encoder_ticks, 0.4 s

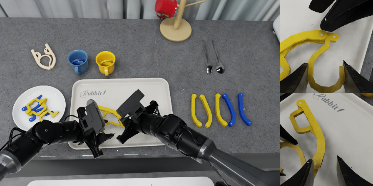R joints 51 77 -54 -4 28 7, 257 -21 91, 46 49 -74, 72 -69 -1, 28. L joints -32 75 -42 -61 33 80, 225 46 67, 28 -65 -71, -92 -39 -1, 46. Camera 12 -16 745, 45 -7 -89, -5 -100 6
2629,2930,1432,1999,2367,2133,28,1686,2902,1574,1359,2425,2955,46

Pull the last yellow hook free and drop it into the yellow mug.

2643,2961,1405,1982,2351,2147,28,1686,2902,1574,1359,2425,2955,2
